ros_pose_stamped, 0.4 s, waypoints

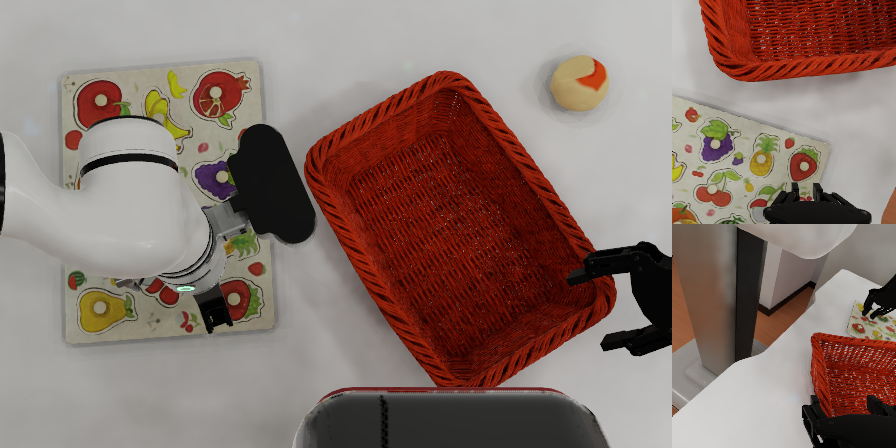R 186 -187 121, -18 69 -70, 83 49 27, 61. L 201 176 61, -11 8 -99, -93 -35 8, 20. Camera 139 39 851, 17 2 -99, 1 -100 -2
right_pose: {position: {x: 0.1861, y: -0.1868, z: 0.1211}, orientation: {x: -0.415, y: -0.822, z: -0.292, w: 0.258}}
right_gripper: {position: 0.0613}
left_pose: {position: {x: 0.2009, y: 0.1756, z: 0.0611}, orientation: {x: -0.820, y: 0.569, z: 0.068, w: 0.001}}
left_gripper: {position: 0.0204}

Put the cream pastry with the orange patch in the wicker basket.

right_pose: {position: {x: 0.3088, y: -0.2017, z: 0.1325}, orientation: {x: -0.574, y: -0.791, z: -0.156, w: 0.143}}
right_gripper: {position: 0.0620}
left_pose: {position: {x: 0.2116, y: 0.2467, z: 0.0941}, orientation: {x: -0.933, y: 0.358, z: 0.027, w: 0.006}}
left_gripper: {position: 0.0195}
